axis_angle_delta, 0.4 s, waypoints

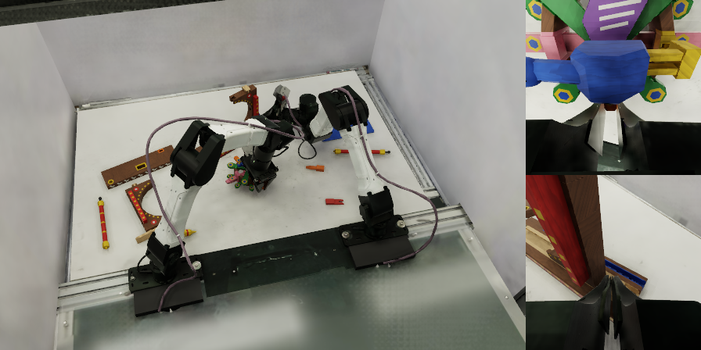R 511 -77 48, 49 87 -4, 87 -49 0, 0. L 217 -13 49, 21 16 -97, 35 -93 -8, 14. Camera -595 162 1148, 61 -14 -78, -22 -98 0

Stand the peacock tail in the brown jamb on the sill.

right position: 0.0 0.0 0.0; rotation: 0.24 0.25 -0.94 0.7
left position: 1.3 2.5 3.8; rotation: -0.06 -0.06 -1.00 24.7; gripper: 0.0
